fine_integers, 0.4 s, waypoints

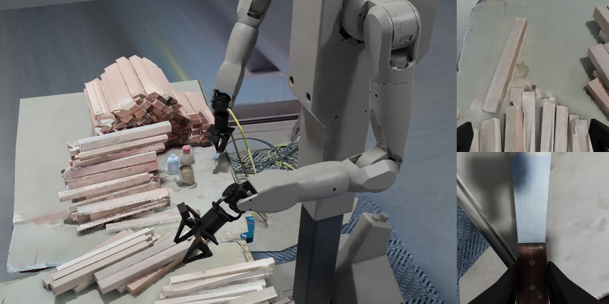R 251 -449 52, 7 10 -99, 79 -61 -1, 25. L 605 285 261, 79 6 -61, -2 -99 -12, 90. Base. Camera 836 1334 1315, -27 -78 -56, -94 33 0
25092,-44939,5165,-27601,-13606,-1665,2466,60476,28455,26107,-27365,1013,-13306,8955,0,0,0

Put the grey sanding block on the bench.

24990,-48526,2500,-27562,-14231,-1562,1029,60476,28455,26107,-27365,1013,-13306,8932,-2,-2,-7
